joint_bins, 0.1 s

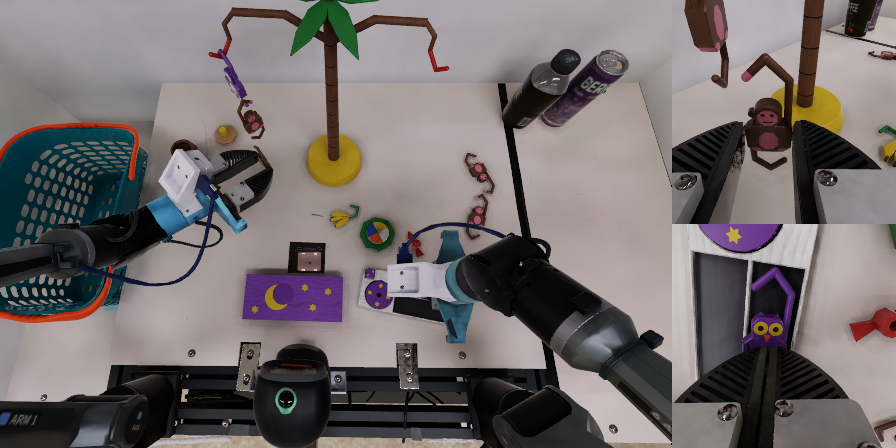R joints 25 81 -37 0 51 -61, 181 -196 28, -1 0 -100, 100 -3 -1, 0. L joints 0 108 -34 58 -61 -20, 386 115 93, 63 -73 -28, -76 -65 0, 30. Camera 140 -27 583, 28 1 -96, 1 -100 -1

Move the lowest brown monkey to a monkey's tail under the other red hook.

129 127 127 127 129 129 109 128 128 128 128 128 128 71
